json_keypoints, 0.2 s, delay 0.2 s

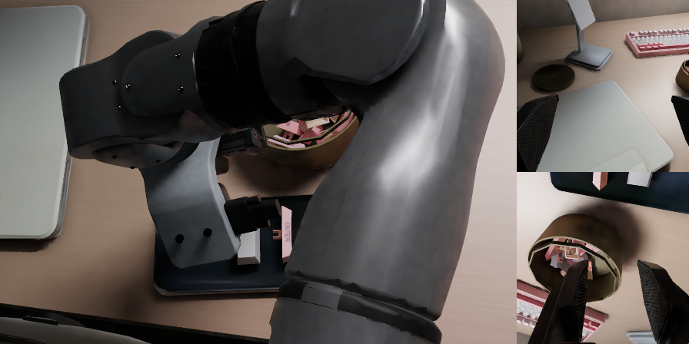R 229 -9 84, 24 -11 -97, -26 95 -17, 35. L 169 279 190, 90 -36 -26, -36 -93 3, 82. Camera 20 -212 708, 28 27 -92, 17 -96 -23
{"right": {"points": [200.2, 4.1, 199.4, 235.9, -35.0, 88.2, 221.4, 17.2, 78.8]}, "left": {"points": [61.1, 322.3, 220.3, 150.3, 231.7, 191.2, 187.3, 326.9, 188.0]}}

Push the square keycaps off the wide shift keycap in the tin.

{"right": {"points": [216.3, 8.1, 206.4, 253.2, -36.8, 97.8, 240.2, 15.6, 85.8]}, "left": {"points": [61.0, 322.2, 220.4, 150.2, 231.6, 191.3, 187.3, 326.7, 188.1]}}
